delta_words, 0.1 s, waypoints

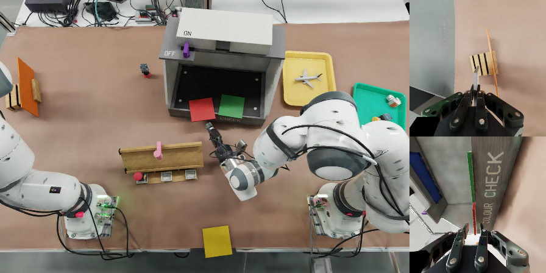R 8 955 397, -47 0 88, 1 100 0, 31. L -932 802 580, -23 97 -7, 96 24 13, 7. Camera 1042, -1 94 35, 100 1 0

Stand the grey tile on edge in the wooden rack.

R up 3 away 1 tipaway 0 open 1 L left 55 down 54 away 18 tipaway 2 ccw 11 close 7
